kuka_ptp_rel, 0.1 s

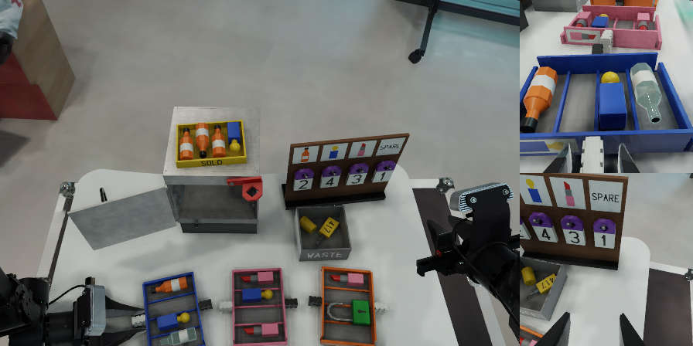R joints -15 38 18 -10 -23 -13, 272 -301 202, 84 18 -51, 21 -98 0, 31. L joints 15 130 28 2 71 103, 203 189 15, 18 -93 -31, -98 -19 0, 30. Camera -28 -5 780, 57 -3 -82, -4 -100 1

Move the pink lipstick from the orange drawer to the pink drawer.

R: PTP_REL {A1 -0.10, A2 1.87, A3 0.31, A4 -0.65, A5 -1.32, A6 -3.40}
R: GRIP(30.2)
L: PTP_REL {A1 0.73, A2 -0.04, A3 0.61, A4 -3.41, A5 -0.35, A6 2.14}
L: GRIP(30.4)
